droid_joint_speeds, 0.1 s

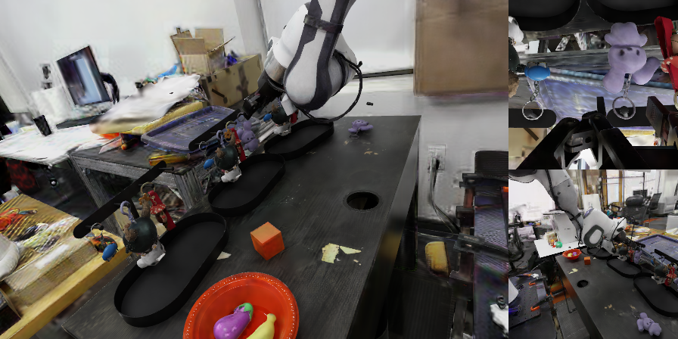R joints -9 34 -4 -121 -3 205 2, 726 -153 189, 74 -16 -65, 20 98 -1, 45. Camera 243 539 449, 54 -70 -46, -84 -50 -22

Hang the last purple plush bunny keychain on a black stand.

[0.26, -0.23, -0.26, -0.02, 0.14, -0.68, -0.24, 0.49]
